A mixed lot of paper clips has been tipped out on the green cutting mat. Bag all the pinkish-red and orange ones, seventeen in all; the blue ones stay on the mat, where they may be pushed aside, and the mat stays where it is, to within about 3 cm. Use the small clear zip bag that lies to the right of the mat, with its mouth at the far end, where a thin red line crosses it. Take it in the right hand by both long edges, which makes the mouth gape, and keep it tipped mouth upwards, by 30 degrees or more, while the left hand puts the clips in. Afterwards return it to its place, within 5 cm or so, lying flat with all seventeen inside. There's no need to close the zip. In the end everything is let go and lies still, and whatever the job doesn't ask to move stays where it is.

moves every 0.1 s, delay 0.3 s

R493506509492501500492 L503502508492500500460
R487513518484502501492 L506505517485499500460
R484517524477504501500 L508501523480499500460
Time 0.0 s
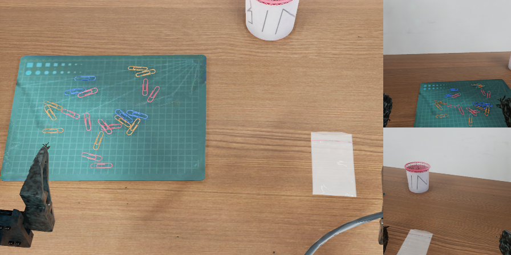C560 R555637315489513599599496511094 L442632319508509599600499492093

R487506527479507502500 L507491525483497500468
R487497530483509503500 L505487526484496500480
R485496532484509503500 L506490526483496500495
R484497532483508503500 L506491527483496500500
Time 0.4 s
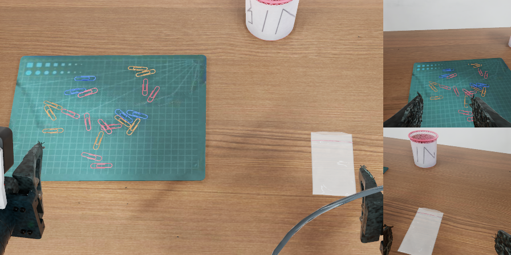C560 R550647319487537592599498514086 L445638323510531595599499490035

R483499532482508504500 L507490528484496500500
R483501530483507504500 L508489528484496499500
R482500529484507505500 L508491529484497499500
R485504523483506504500 L509488530485497499500
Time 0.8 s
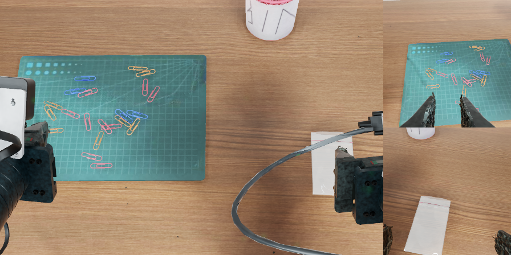C560 R546653327493562578600501508086 L448640331507556583600499493023

R486506519482505505500 L510490531484497499500
R486507517482504505500 L512491531484498499500
R487508517482504506500 L512492532484498499500
R488509517482505506500 L513492532484498498500
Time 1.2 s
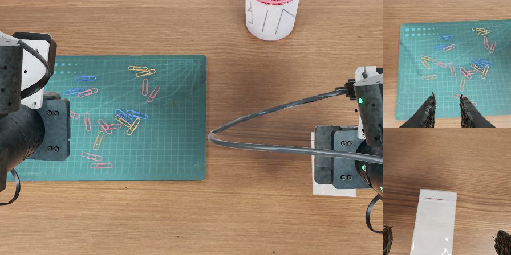C560 R543658333497581559600503501086 L451642339503576565600500495023

R489511516481505506500 L514493532484498498500
R490504515489504505500 L514494532484498498500
R492498513497502505500 L515496532484499497500
R494492511502501504500 L516497531485499497500
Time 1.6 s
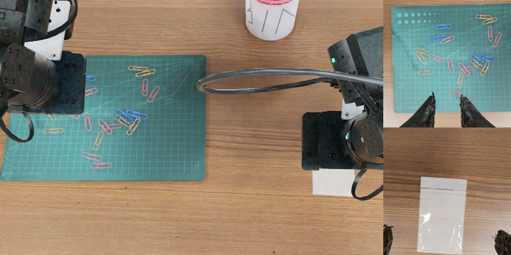C560 R540665334498594535600504495086 L453644347499590543600502498023

R496492510502501503500 L515497528487499497500
R496492510503501502500 L513497524490499497500
R496492510503501502500 L510496518496499497500
R497492510502501502500 L509497515497499498500
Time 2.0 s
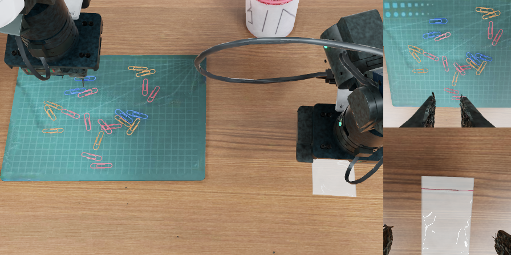C560 R539667335496596527600506493086 L456645354497598519600503500023

R497492510502501502500 L508497512496499498500
R497492510503501502500 L509499514495499498500
R497493510503501502500 L509501514495500498500
R497493509 L509501514495500498500
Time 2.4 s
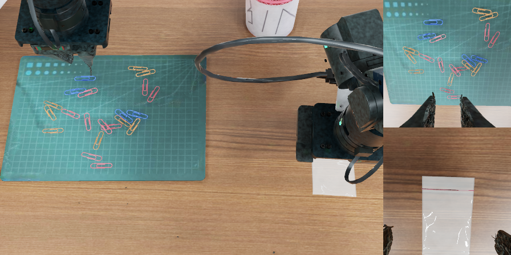C560 R539667335496596527600507493086 L458645359497600510600503501023

R497493509 L509500513495500498500
R497493509 L507499511498500498500
R497493509 L506500509
R497493509 L505499505
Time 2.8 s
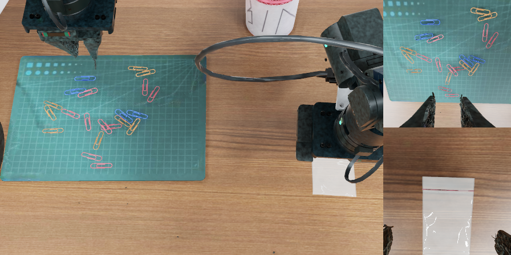C560 R539667335496596528599507492086 L459645361497600501600503501023

R497493509 L505498504
R498495507 L505498504
R499498504 L505498504
R499499503 L505498504
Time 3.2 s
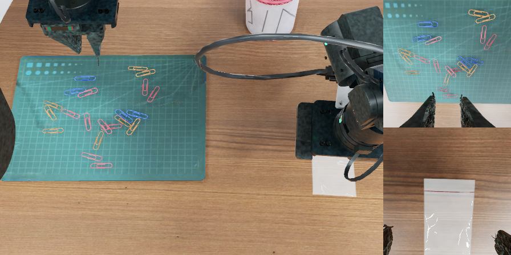C560 R539666336495596528599507492086 L460646363497600499600503501023

R499499503 L505499504
R499499503 L504500503
R499499503 L503501501
R500499503 L503501501
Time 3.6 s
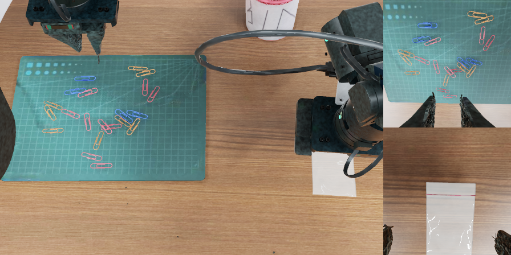C560 R539665337495596529599508492086 L460645363498600500600502501023

L502501501
L502501501
L502501501
L502501501
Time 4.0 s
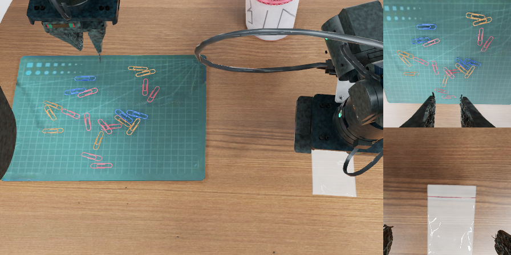C560 R539665338494595530599508492086 L460645363498600500600502501023

L502501501
L502501501
L502501501
L502501501
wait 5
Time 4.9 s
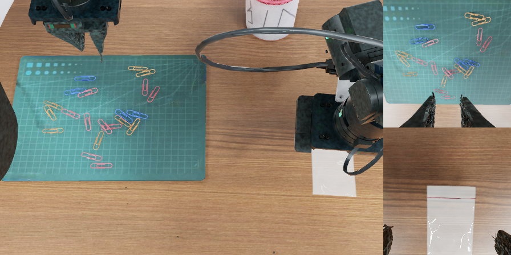C560 R539665338494595530599508492086 L461645363499600500600501501023

R500508500494500499500
R501516500488500498500
R501523498484500497500
R501525497483499498500
R501520496488499499500
R501517495492499499500
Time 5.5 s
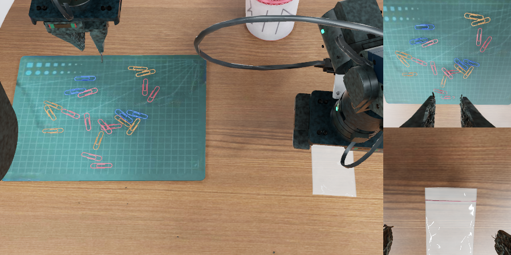C560 R539667339495597525599507491086 L461645364499600500600501501023

R501514492493499499500
R501515491493499498500
R502516490493499498500
R502516489493499498500
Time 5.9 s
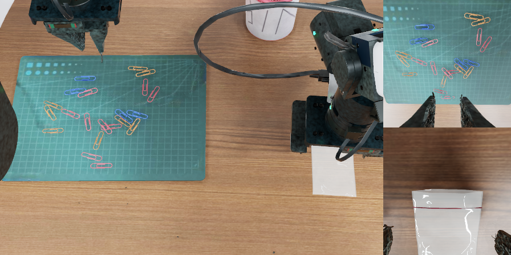C560 R539674338497599511599504489086 L461645364499600500600501501023

R502516489493499498492
R503518488493499498492
R503515488494499497488
R504513488494499497491
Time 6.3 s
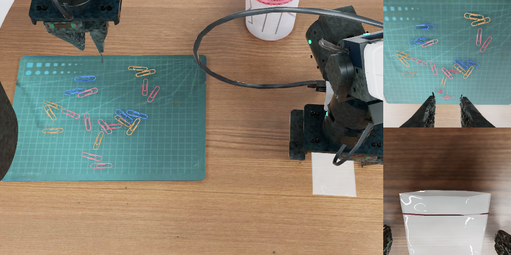C560 R539679337497600505599503489085 L461645364499600500600501501023

R505513487494499497476
R505513487495499497480
R505512487495499497490
R506512486495499496495
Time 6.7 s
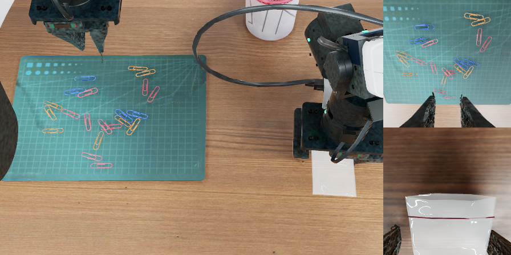C560 R539679338496600504599504489066 L461645364499600500600501501023

R506513486495499496495
R506513486495499497495
R505498491499499498505
R503484496504499499500
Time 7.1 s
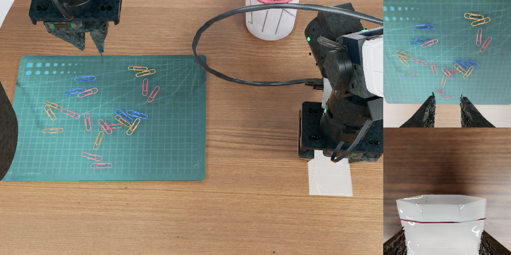C560 R538679338496600504599505489057 L461645364499600500600501501023

R501471501508499500500
R502471501508499500500
R494473499511494503507
R487477497513489506500
R482479494514485508505
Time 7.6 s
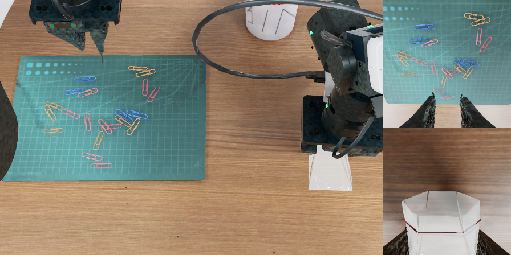C560 R538675339495599509599506489052 L461645364499600500600501501023

R477480491513482508500
R474482489513480509504
R473483488513479509500
R473483487513479509500
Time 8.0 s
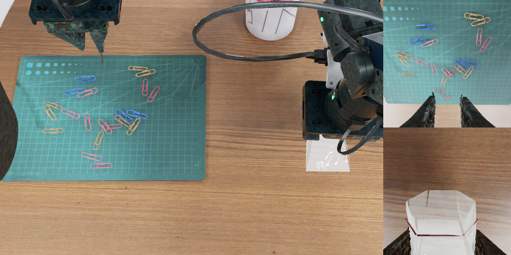C560 R535667343488596526599513498049 L461645364499600500600501501023

R472484488513479509500
R474488488514479509500
R476494487514479509500
R478500485513478509500
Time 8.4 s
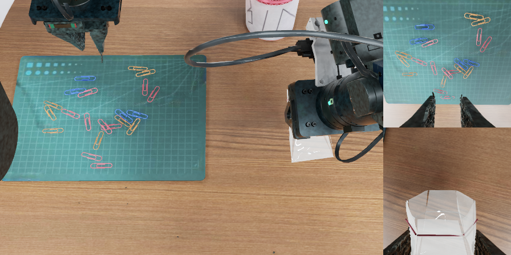C560 R528660345473588540596521519048 L461645364499600500600501501023

R479504485512478509500
R481506485512478509500
R482508486512479509500
R484512486512479509500
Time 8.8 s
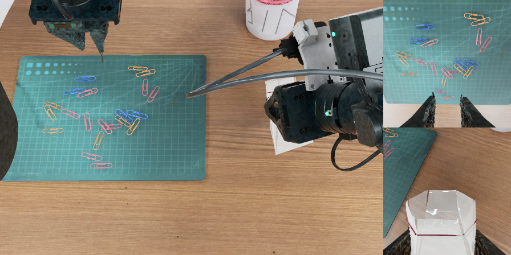C560 R520657347456575550588525541048 L461645364499600500600501501023

R484517484510479508500
R486519482508480507500 L498508488500502500500
R487517482507482506500 L497517476500504500500
R488515483506484506500 L495520461498506500500
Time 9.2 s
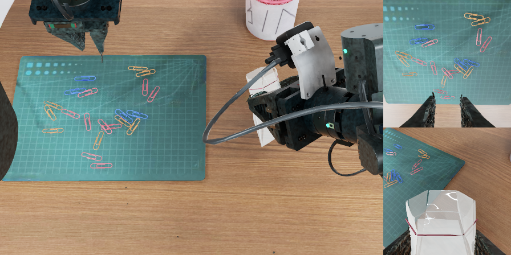C560 R515655348439558554576522561048 L461645364499600500600501501023

R488515484506484506500 L495512458500508499500
R489515484506484506500 L496508461503509498500
R490515484505485505500 L496508465503509498500
R490515483505485506500 L497515472501510499500
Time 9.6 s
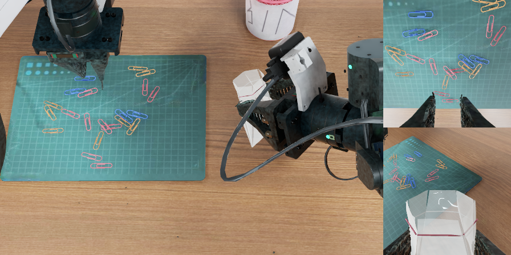C560 R511657349428547552565518574048 L460654359498600497600502500023

R489513484506485506500 L499518480501510499500
R490514484505486505500 L499518484501509499500
R492512485503488504500 L499514487501508499500
R493508488503490504500 L500509492501507499500
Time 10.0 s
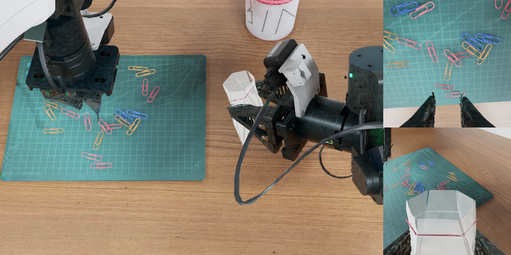C560 R507658349418533546552511585048 L459661349500600500600500492023

R494505491503491504500 L500506495501506499500
R495504493502492503500 L500506495501506499500
R496503494502493502500 L499508493500505499500
R496502494502494502500 L499510492499504499500
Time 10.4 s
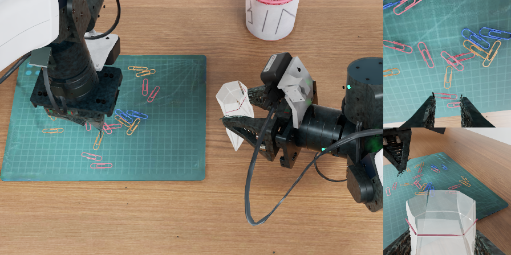C560 R505661347412526539543508590048 L459667348501600501599500485023

R496502494503495502500 L498510492498504500500
R496503495502495502500 L498512492498504500500
R497504495501496501500 L498512491497503500500
R498503495500497501500 L497511489497503500500
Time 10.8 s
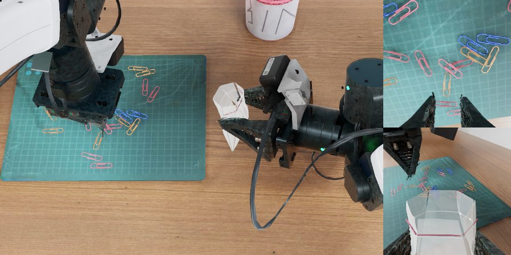C560 R504661347409523536538506592048 L459669349502600503598499482023

R499502495 L497509489497502500500
R499503495 L498507490497502500500
R499503496 L498506491497501500500
R500503496 L498506491497501500500
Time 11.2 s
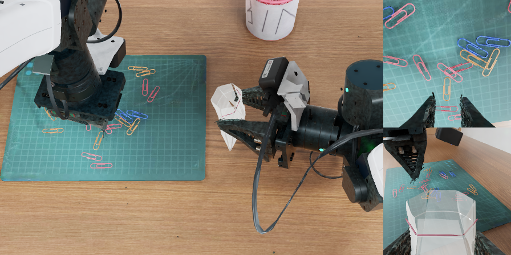C560 R503661347408520534535504594048 L459670349502600504598499480023

R500503496 L498506491497501500500
R500503496 L498506491497501500500
R499503496 L498506491497501500500
R499503496 L497505492
R499503496 L498504494
R500503496 L499502497
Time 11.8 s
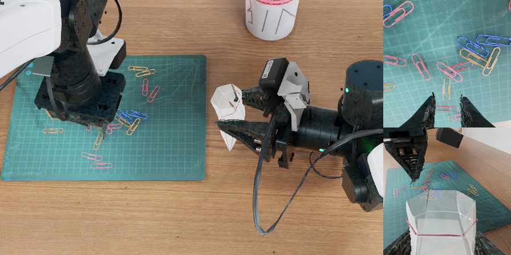C560 R503661347408520533535503594048 L459670348502600503598499480023

R499503496 L499501497
R500502496 L498501498
R500502496 L499501498
R500502496 L499501498
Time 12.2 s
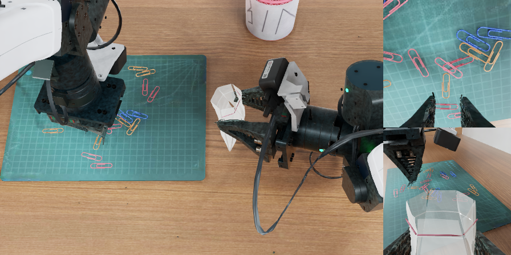C560 R503661347408520533534504594048 L459671347502600502598498479023

R500502496 L499501498
R500502496 L499501498
R500502497 L499501498
R500502497 L499501498
R500502497 L499501498
R500502497
R500502498
R500502498
R500502498
R500502497
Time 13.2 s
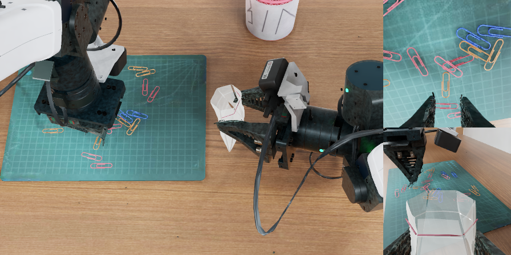C560 R503661347407519533534504594048 L459672347502600501598498479023

R500502498 L499503501
R500503498 L498507503500500501500
R500502498 L498511502499500502500
R500502498 L498513501498500502500
R500502498 L498512500498500502500
R500502498 L498512500498500502500
R500502498 L498511500498500502500
R501502498 L497512499498500502500
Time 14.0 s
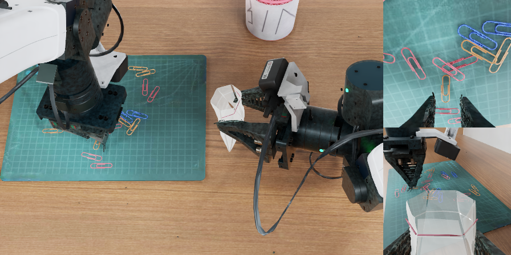C560 R503661347407519533534504594048 L459675346501600498598498478023

R501502498 L497512500498500502500
R500502499 L497514498497500502500
L497512499498500502495
L497511499498500502495
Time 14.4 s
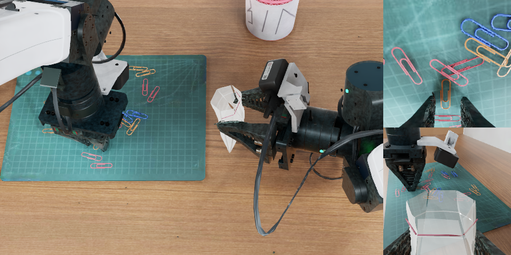C560 R503662346407520532534504594048 L459678345501600495598498479023

L497510500498500502494
L496510500499500502494
L496506502500500503494
L495504503501500503495
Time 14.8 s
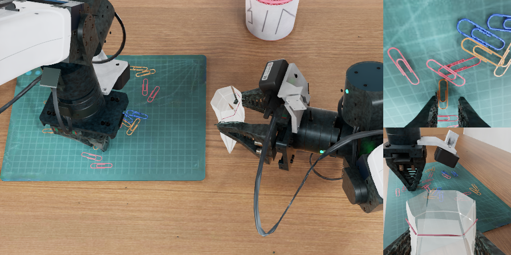C560 R503662346407520532534504594048 L459678345502600495598497478019

L496482510508500503495
L496461516515499502495
L511448516514501498495
L528437515512503492495
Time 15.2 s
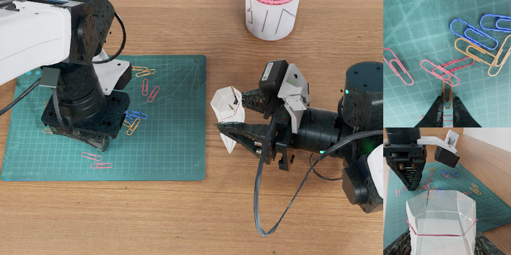C560 R503662346407520532534504594048 L460678344504600494597495478009

L541436514508504488495
L552436514508505485507
L555435514508504483500
L555434512507503482500
